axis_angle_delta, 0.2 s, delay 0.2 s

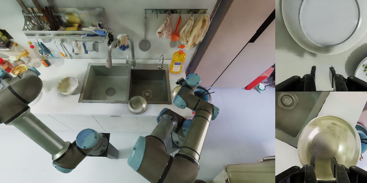R 267 -345 310, 19 -13 -97, 35 -92 19, 33. L 506 977 246, 24 31 -92, -79 61 0, 29. Camera -187 15 1229, 50 -3 -87, -8 -100 -2

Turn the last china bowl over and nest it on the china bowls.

right position: 0.8 -19.7 5.3; rotation: 0.15 0.02 -0.99 47.8; gripper: 3.2
left position: 0.0 0.0 0.0; gripper: 2.9
